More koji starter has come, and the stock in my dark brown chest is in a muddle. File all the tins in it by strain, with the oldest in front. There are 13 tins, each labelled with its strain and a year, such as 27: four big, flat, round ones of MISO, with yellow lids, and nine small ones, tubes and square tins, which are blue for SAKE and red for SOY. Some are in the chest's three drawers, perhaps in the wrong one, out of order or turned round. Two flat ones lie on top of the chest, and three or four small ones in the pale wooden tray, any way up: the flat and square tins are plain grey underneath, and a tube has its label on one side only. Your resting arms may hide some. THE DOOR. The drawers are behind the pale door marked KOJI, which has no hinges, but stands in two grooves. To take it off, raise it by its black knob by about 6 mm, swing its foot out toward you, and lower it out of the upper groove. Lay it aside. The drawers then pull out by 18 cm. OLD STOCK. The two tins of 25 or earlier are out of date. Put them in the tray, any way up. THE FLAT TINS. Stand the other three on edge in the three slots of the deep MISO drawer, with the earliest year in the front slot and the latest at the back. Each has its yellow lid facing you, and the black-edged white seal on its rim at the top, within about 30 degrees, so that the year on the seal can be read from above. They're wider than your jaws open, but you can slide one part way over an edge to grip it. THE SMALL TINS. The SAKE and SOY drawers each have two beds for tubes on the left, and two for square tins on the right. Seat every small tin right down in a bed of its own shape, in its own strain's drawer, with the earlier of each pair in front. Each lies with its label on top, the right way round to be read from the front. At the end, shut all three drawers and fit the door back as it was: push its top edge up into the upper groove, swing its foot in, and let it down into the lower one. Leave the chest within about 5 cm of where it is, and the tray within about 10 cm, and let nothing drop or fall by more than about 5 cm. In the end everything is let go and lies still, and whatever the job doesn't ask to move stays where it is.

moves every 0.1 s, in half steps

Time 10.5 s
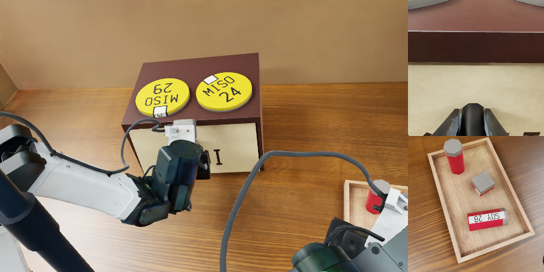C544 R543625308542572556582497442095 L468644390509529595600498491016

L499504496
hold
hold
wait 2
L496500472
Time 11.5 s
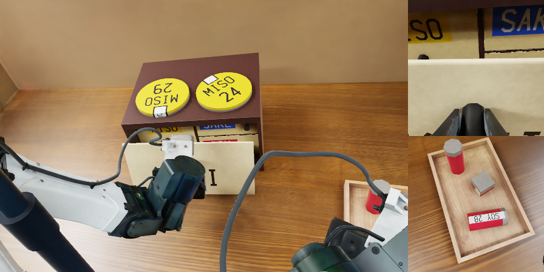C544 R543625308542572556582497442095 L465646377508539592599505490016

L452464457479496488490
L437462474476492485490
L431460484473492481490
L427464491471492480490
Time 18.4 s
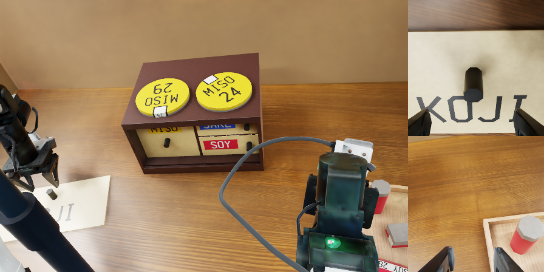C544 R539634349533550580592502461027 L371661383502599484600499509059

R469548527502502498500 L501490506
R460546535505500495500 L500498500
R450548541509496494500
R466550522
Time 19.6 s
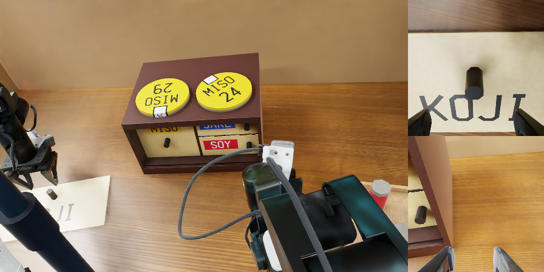C544 R514649371523532592597502475027 L371660383502599485600500509059

R457530521504498491500
R450512533512496491500
R445514538512494491500
R453518530508494490500
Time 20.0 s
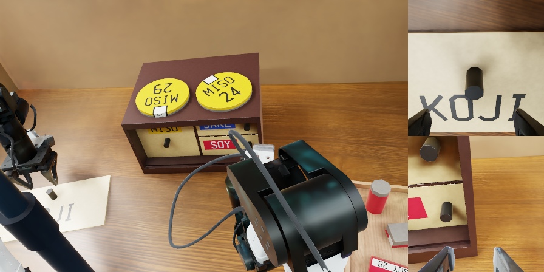C544 R505653377519526595598502479027 L371660383502599485600500509059

R471510516504498491500
R481506518503500493500
R484502522505500493500
R485502524505498495500
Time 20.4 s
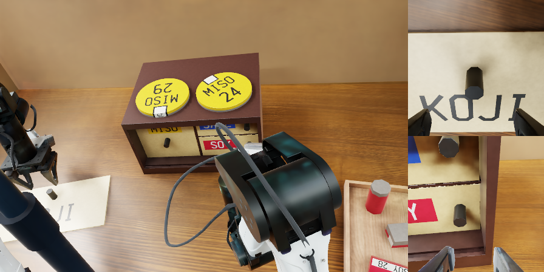C544 R502655381519524595598501480027 L371660383502599485600500509059

R486504519503498493500
R487502517
R487500515
R487502515
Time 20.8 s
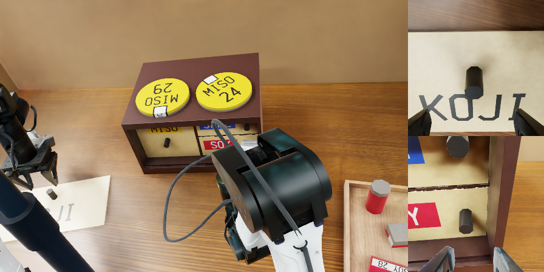C544 R501655384519523595598500480027 L371660383502599485600500509059

R486502513503498495500
R488502511
R489502506
R490498502
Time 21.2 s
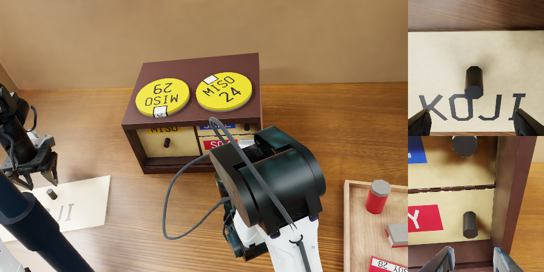C544 R501656386519523596598500481027 L371660383502599485600499509059

R492498500
R492498500
R492498500
R492498500
R493498497
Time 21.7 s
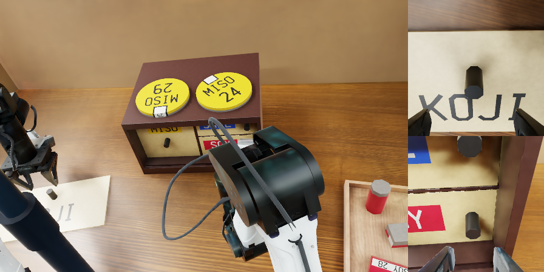C544 R500656386518522596598499481027 L371660383502599485600499509059

R496498499
hold
hold
hold
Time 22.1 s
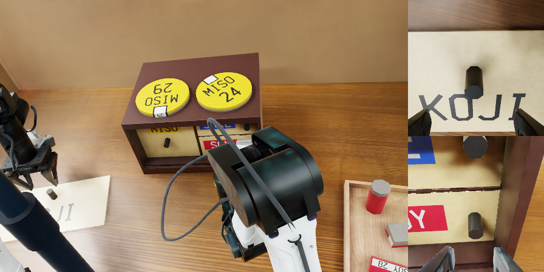C544 R500656386518522596598498481027 L371660383502599485600499509059

hold
R502504512
R505506525
R505506523
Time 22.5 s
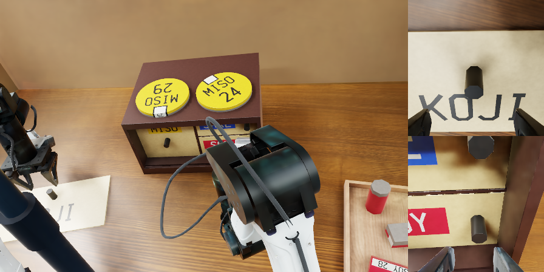C544 R499656388519521596598498481027 L371660383502599485600499509059

R505506522
R508508521
R510506516
R510506516
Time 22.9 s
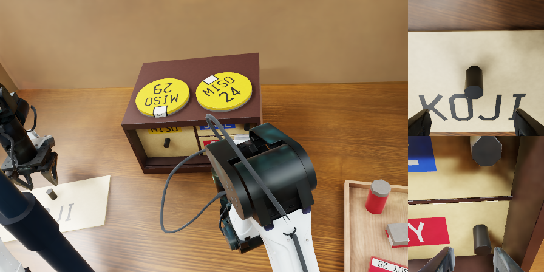C544 R499656391519520596598499481027 L371660383502599485600499509059

R510508516
R512510518
R512512518
R510510518
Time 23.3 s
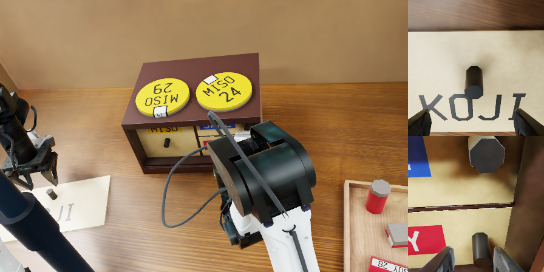C544 R500657394519520596598499481027 L371660383502599485600499509059

R508510519
R509510512
R508508507
R507508503
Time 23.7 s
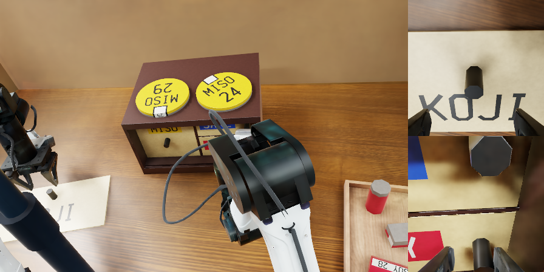C544 R500657395519520596598499481027 L371660383502599485600499509059

R507506503
R507506503
R507506503
R507504503
R504502501
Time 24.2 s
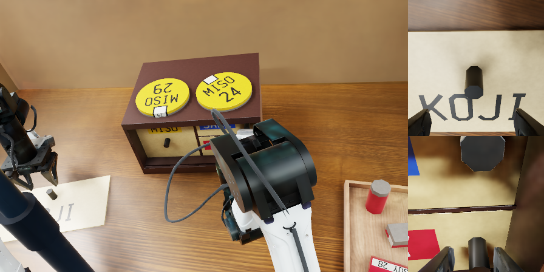C544 R500658395519521596598498481027 L371660383502599485600499509059

hold
hold
R500500500500498500473
R502500500500498500473
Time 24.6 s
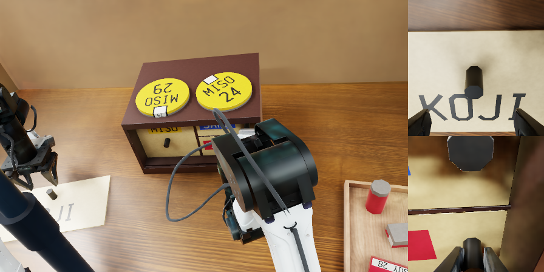C544 R501658395519521596598498481014 L371660383502599485600499509059

R494500501500496500487
R494500501500496500487
R494500501500496500487
R494500501
R494500501
R494500501
R494500501
R494500501
R494500499
R494500501
R494500501
R494500499
R494500501
R494500501
R494500501
R494500499
R492502471492496502490
R488504441486496503490
R488502425484498503490
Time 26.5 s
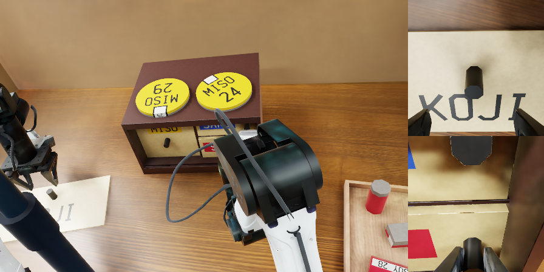C544 R501658392517525595599497483014 L371660383502599485600499509059

R489504410483500506490
R490506404481504506490
R491502410483504506490
R491502408485506507490
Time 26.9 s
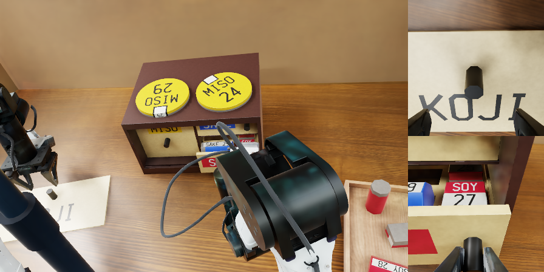C544 R500658380516535592599496485014 L371660383502599485600499509059

R489506402483506506490
R491504408485506507490
R491504412487504507490
R492506416487504507490
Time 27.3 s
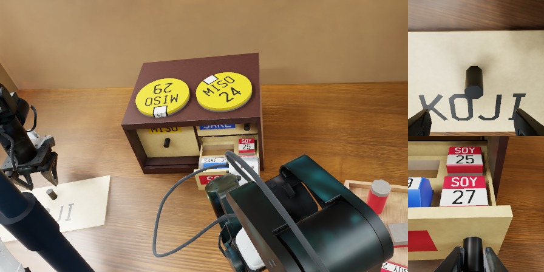C544 R498658367516545588599495484014 L371660383502599485600499509059

R492504422488504509490
R493504436491504508490
R495506446495504507490
R496506452497504507490
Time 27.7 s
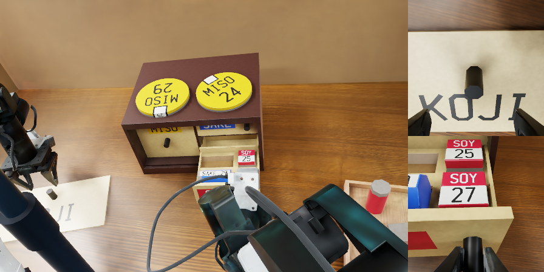C544 R498659359516550585599495484014 L371660383502599485600499509059

R497506456499504506490
R496506462499504506490
R498506470499504504490
R498506472
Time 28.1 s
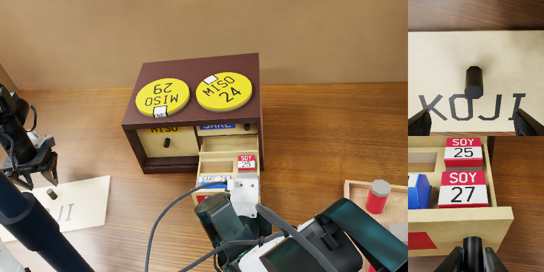C544 R497659355516551584599495484014 L371660383502599485600499509059

R498506470
R497506468
R497506466
R498506472
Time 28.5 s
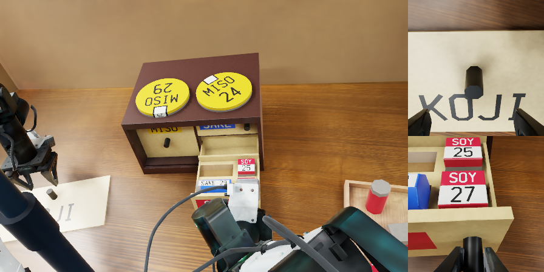C544 R497659352517552584598495483014 L371660383502599485600499509059

R500506480
R499506484
R499506484
R499506484
R499506484
R499506484
R499506484
R499506484
R499506484
R499506484
R499506484
R499506484
R499506484
R498506480501502506490
R497504474501502506490
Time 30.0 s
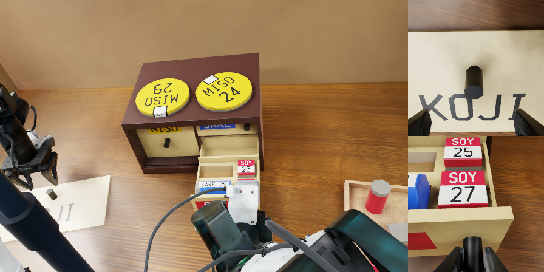C544 R497659352517552584598495483014 L371660383502599485600500509059

R496504472501502506490
R497504478501502506490
R499504484503502505490
R499504484503502505490
R499506484501502506490
R499504484501502506490
R499504484503502505490
R499504484503502505490
R499504484501502506490
R499506484501502506490
R499504484503502505490
R499504484503502505490
R499506484501502506490
R499504484501502506490
R499504484503502505540
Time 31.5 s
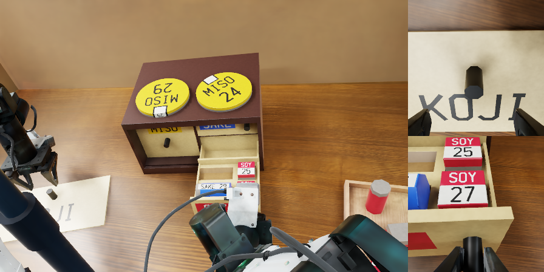C544 R497659350517552584598495483014 L371660383502599485600499509059

R499504484503502505540
R501504485503502505540
R508502490503504503515
R507498496502504500507
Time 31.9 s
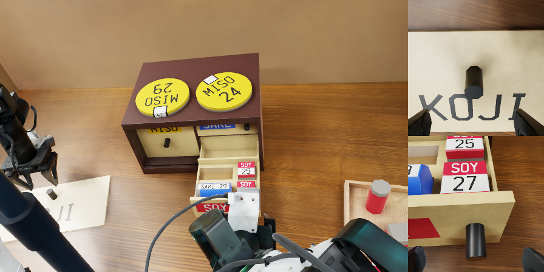C544 R496659348515552584599498483066 L371660383502599485600499509059

R504498499
hold
hold
R499472484
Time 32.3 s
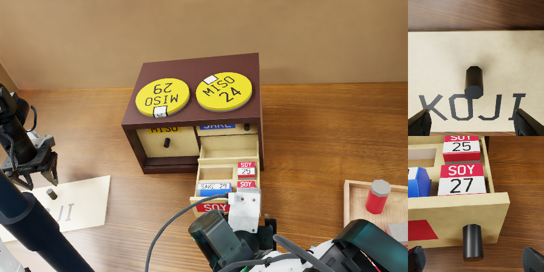C544 R497660347517553583598496482066 L371660383502599485600500509059

R498446470
R508410482506512509500
R519394502510526518500
R539416510508538521500
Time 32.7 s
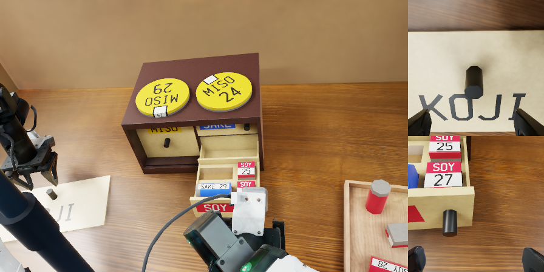C544 R501651341523556580597492478066 L371660383502599485600500509059

R555442511507546521500
R567464508504552520500
R571470507502552520500
R572470509504552520500
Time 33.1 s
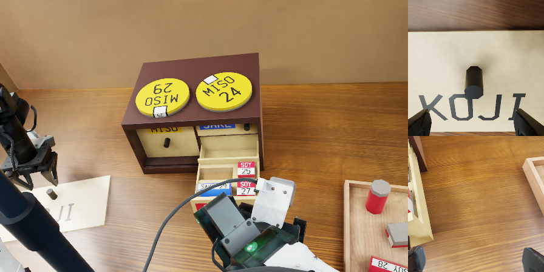C544 R513648340539560570588497453066 L371660383502599485600500509059

R571474507502552520500
R569482506500550518500
R567488506500550518500
R567492506498548519500
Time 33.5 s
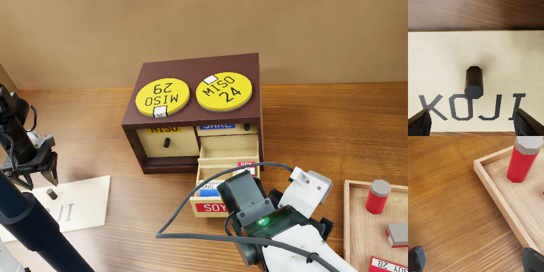C544 R526647339554564555571500430066 L371660383502599485600500509059

R566496504498548519500
R566498504498548519500
R566502504498546519500
R567504506497546517500
